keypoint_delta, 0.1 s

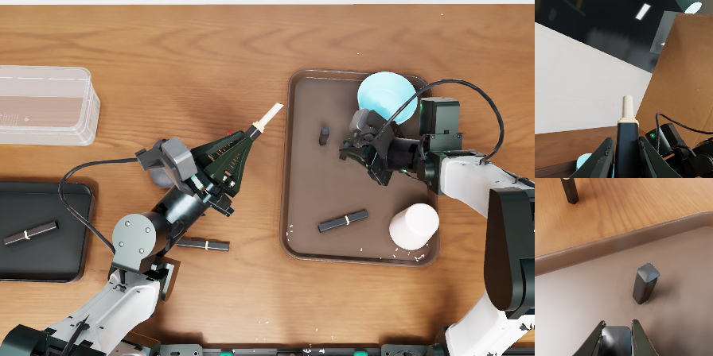R 153 839 358, -75 56 35, 42 -1 91, 14. L -33 616 272, 69 -29 67, 57 -36 -74, 14. Camera 908, 0 94 34, 100 0 0

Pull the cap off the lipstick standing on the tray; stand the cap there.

R505519500506503509494504484 L500500500492505510508495489
